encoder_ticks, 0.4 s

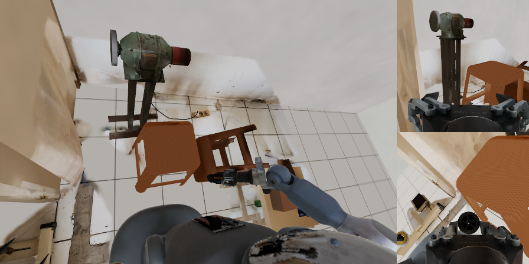R joints -127 10 62 121 70 -26 -33, 262 -180 579, 15 75 -64, 64 -57 -51, 40. L joints 138 -59 -80 -90 -62 -32 77, 116 466 630, 80 -55 -26, -57 -82 0, 103. Camera 161 212 1398, 36 -37 -86, -15 -93 34
598,2165,2757,3426,2845,1748,1671,40,3622,1380,1142,1025,1341,1681,2926,103

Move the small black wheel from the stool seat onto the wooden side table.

404,2477,2971,3431,2689,1725,1496,0,3622,1380,1142,1025,1341,1681,2926,103
